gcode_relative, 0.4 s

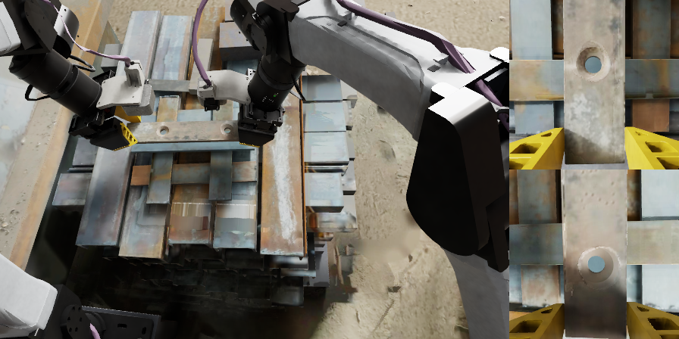R 351 71 61, -11 38 -92, 99 13 -7, 40. L 328 269 66, 0 -40 -92, -99 -13 6, 40. Camera 52 -2 554, 41 9 -91, 11 -99 -5

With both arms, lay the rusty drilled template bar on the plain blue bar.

T1 G91 G1 X-1.2 Y2.2 Z-20.9 A-1.3 B-0.1 C-1.0 S0.0
T2 G91 G1 X1.3 Y3.3 Z-18.9 A-0.1 B-0.7 C-1.3 S0.0
